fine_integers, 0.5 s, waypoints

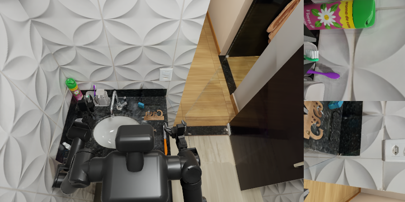R 358 -228 106, 95 15 -28, 16 -99 2, 107. L 531 362 144, 97 20 -15, 21 -98 1, 28. Camera -154 -47 1223, 51 -3 -86, -3 -100 2
35779,-22847,10554,-24390,-2114,-18376,10660,53140,36214,14418,-22743,-2436,-19594,2756

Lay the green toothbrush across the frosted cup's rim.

35779,-22848,10554,-24390,-2114,-18376,10660,53716,36561,13929,-22695,-2385,-19654,2654
